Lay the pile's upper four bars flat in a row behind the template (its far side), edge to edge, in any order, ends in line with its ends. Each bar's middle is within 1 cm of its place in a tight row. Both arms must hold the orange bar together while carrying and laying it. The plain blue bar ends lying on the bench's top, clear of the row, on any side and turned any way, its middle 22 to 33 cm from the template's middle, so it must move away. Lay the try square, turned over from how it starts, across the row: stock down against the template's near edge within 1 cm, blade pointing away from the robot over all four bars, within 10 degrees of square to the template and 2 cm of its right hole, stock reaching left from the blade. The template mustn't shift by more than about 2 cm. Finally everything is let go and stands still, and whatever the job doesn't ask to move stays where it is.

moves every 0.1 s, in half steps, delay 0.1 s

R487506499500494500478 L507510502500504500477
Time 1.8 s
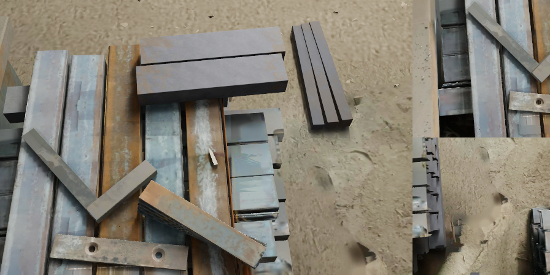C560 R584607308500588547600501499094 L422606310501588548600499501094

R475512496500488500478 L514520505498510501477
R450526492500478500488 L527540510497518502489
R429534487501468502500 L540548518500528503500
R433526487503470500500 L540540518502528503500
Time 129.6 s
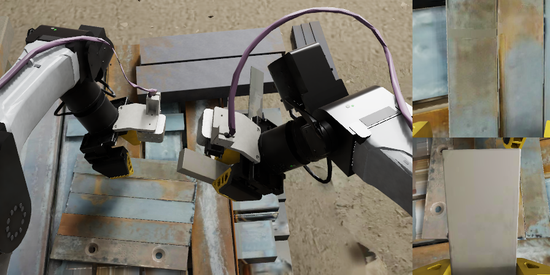C560 R502640316431572502507504600032 L467669339538590479492481402063

R455546469502510472490 L461404514525488490500
R453552470502510469490 L453400514529486489500
R452556471501510467490 L451410508528484487500
R450562475501512467490 L451420508526484488500
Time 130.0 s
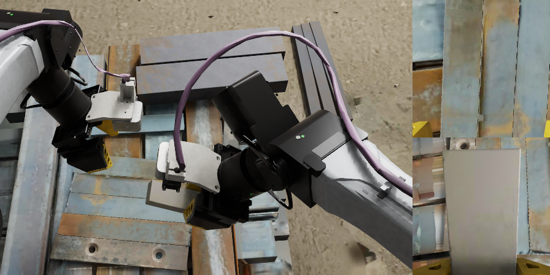C560 R491646306441580500505504600032 L458655336540591488500487401063

R450560479502512466490 L453426507525486487500
R467536499507512475490 L473446514523490488500
R466526500508512477490 L475442513523490488500
R464528494508512474490 L472438513525490487500
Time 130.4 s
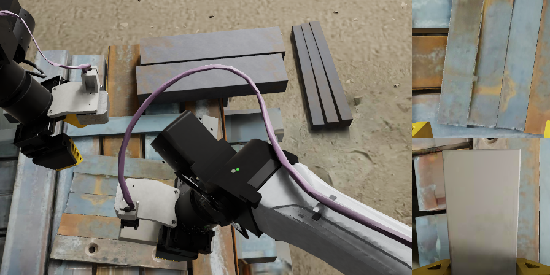C560 R483654299450587497505506600032 L450647334541591495507492401063

R453540487506512468490 L461424511527488486500
R468538486506510474490 L471436514525490487500
R471544481503510470490 L472434513527492486500
R475546483504510468490 L471432514527492486500
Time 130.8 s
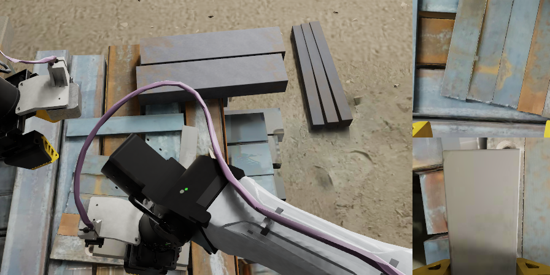C560 R474658294458591498505505600032 L443639332542591503514496401063

R467546489505512466490 L466428515529490486500
R470554490506510468490 L469428518531490488500
R482556489506508471490 L482434523529494489500
R496554498506508471490 L492444526527498490500
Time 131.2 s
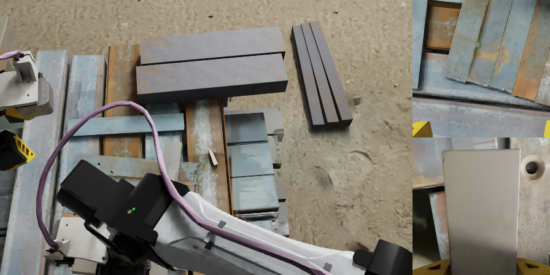C560 R465664290467594497506506600032 L437633329543590509520500402063

R510540510508510477490 L498456531525498490500
R515534517509510479490 L501466532523500491500
R516532518510508483490 L505468534524500492500
R512534516510506483490 L503468535524500492500
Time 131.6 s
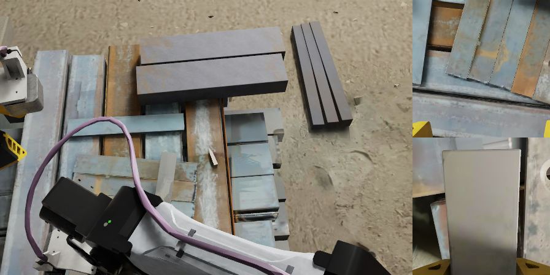C560 R463669288472596496508506599032 L436631328544589510521500402063

R511536515510504483490 L504468536524500492500
R509534516508504484490 L504468536524500492500
R509524516509504486490 L504468536524500492500
R507522517511504487490 L504470536524500492500
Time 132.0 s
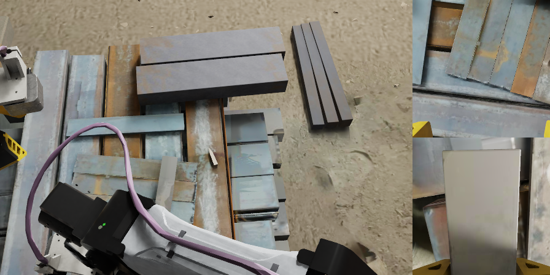C560 R463673288475597496509506599032 L436630328544589510521500402063

R507524517511504487490 L504470536524500492500
R507526517511504487490 L502474533522500494500
R511524515509504486490 L501476532521500495500
R513518515511504487490 L501478532521500495500
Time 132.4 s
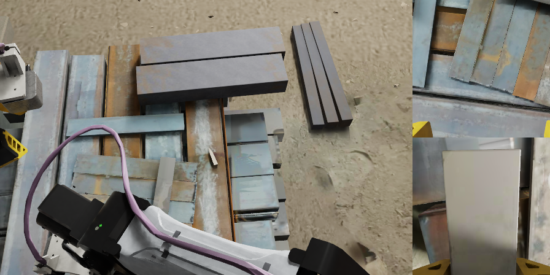C560 R462675289475597496509506599032 L436629329546588511521501402063

R515512517511504487490 L501478532520500497500
R515510517511504487490 L501478532520500497500
R516510515511504487490 L501478532520500497500
R516510515509504489490 L501478532520500497500
R517512513509504489490 L501478532520500497500
R517512513509504489490 L501478532520500497500
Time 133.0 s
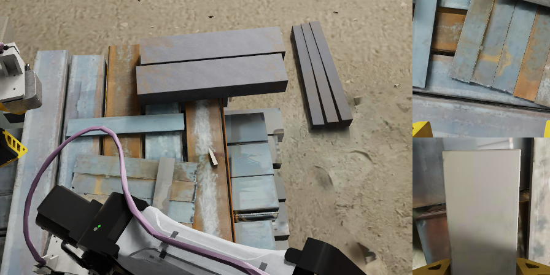C560 R462675289475597497509506599032 L436629329546588512521502402063

R518512514509504489490 L502482526518500497500
R518512514508504487490 L501488519512500496500
R518512514508504487490 L500494510506500498500
R519512513508504487490 L499498508
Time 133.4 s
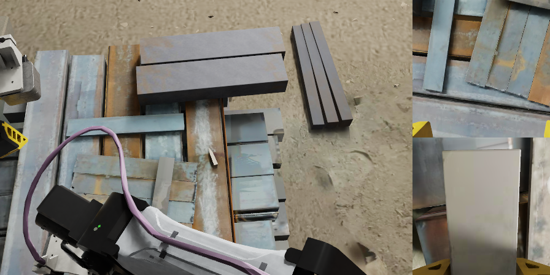C560 R461675289475597497509506599032 L436627332547587518521509403063

R519512513508504487490 L499500506
R519512513508504487490 L499500506
R519512513508504487490 L498502504
R519512513508504487490 L498502504
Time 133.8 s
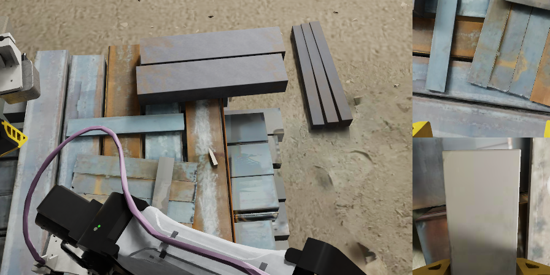C560 R461675289475597497509505599032 L436626332547586519521509403063

R518512511508504487490 L498502504
R516510508506502488490 L498502504
R511506505504502492490 L498502504
R507502502 L500502503
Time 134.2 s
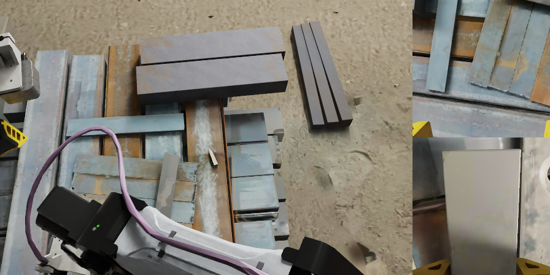C560 R463676290479598500510503599032 L436626332547586519521509403063

R504502502 L500504503
R504502502 L500504503
R503502500 L500504503
R503502500 L500504503
R504502502 L501504502
R504504502 L500504503
R506506501 L500504503
R506514501 L501504502
R507520500 L501504502
R507520500 L501504502
R510526500 L501504502
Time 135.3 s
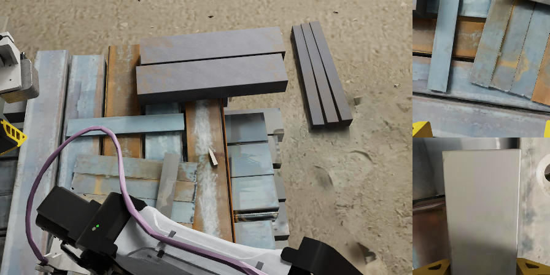C560 R463676291479598500511502599032 L436626333547586519521510403063

R513532498 L501504502
R516534498 L501504502
R516532498 L501504502
R514528499 L501504502
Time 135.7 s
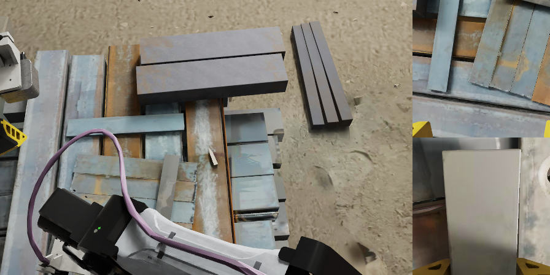C560 R463678291479598500511502599032 L436626333547586519521510403063

R512524499 L500504500
R512520499 L500504500
R512520499 L500504500
R514520499 L500504500
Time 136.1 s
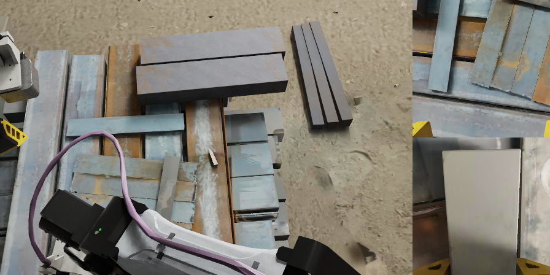C560 R463679291478598501511502599032 L436626333547586519521510403063

R516520498 L500504500
R516520498 L500504500
R516520498 L500504500
R514518499 L500504500
R513518498 L500504500
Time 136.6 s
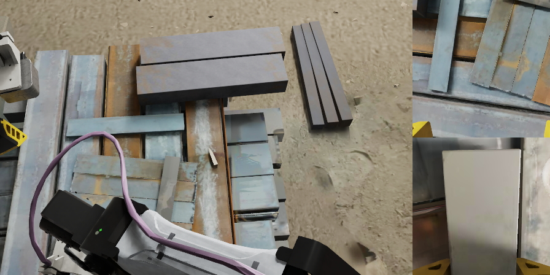C560 R463679291479598501511502599032 L436626333547586519521510403063

R512514499 L500504500
R510512500 L500504500
R510510500 L500504500
R509512499 L500504500
R510510500
R509510499 L500504500
R509510499
R510510500
R509512499
R509510499
R509510499
R509506499500500497529
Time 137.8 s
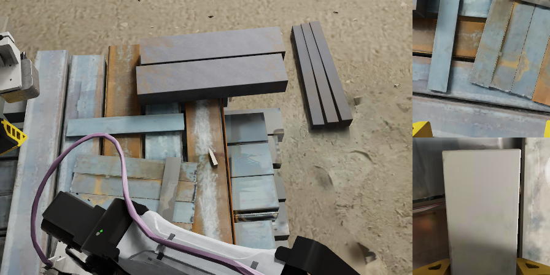C560 R463680290479598501511502599032 L436626333547586519521510403063

R509502499500500497529
R510488500500500497525
R518478507502502493500
R524442505501502494500
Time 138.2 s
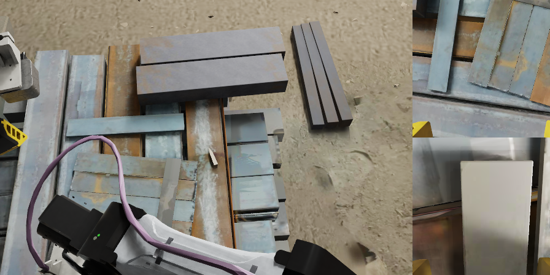C560 R462679289478598501510502600060 L436626333547586519521510403063

R531408502
R552382497498500501500
R571370493499500506500
R592376487498500511500
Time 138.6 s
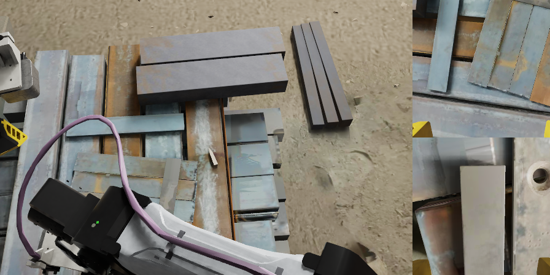C560 R463665291474597503511499599060 L436626333547586519521510403063

R605394481495498514500
R604416476494496512500
R594426476492494513500
R572450477491494509500
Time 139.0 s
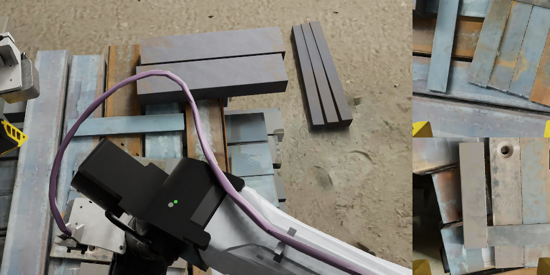C560 R476643291462592507513498599060 L436627333547586519521510403063

R557470476491494504500
R537500476490494497500
R526520478490494493500
R521528482489494491500
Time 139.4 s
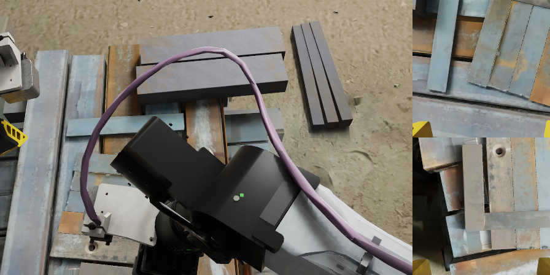C560 R482634290456589508513498599060 L436627333547586519521510403063

R520526483491496491500
R519526486491496491500
R519526486491496491500
R519524486491496491500
R519524486491498491500
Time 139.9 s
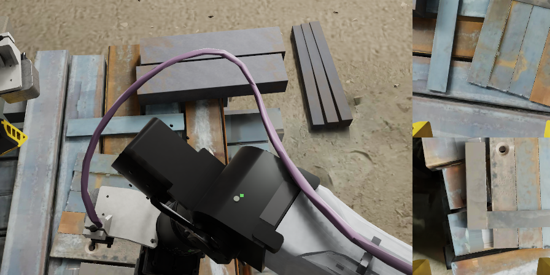C560 R482634290456589507511498599060 L436627333547586519521510403063

R519524486491498491500
R518524487491498491500
R518524487491498491500
R518524487491498491500
R518524487491498491500
R518524487491498491500
R516522488492498493500
R511516492494498495500
